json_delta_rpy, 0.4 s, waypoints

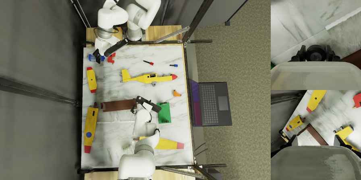R 194 -243 265, 18 50 -85, -61 -62 -49, 89. L -28 112 29, 1 1 -100, 87 -50 0, 44. Camera 16 134 1284, -1 -17 -98, -100 3 0

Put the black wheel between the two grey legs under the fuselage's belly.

{"left": {"position": {"x": -13.6, "y": -39.8, "z": 38.7}, "rotation": {"roll": -1.0, "pitch": 0.1, "yaw": 5.3}, "grip": 0.00}}
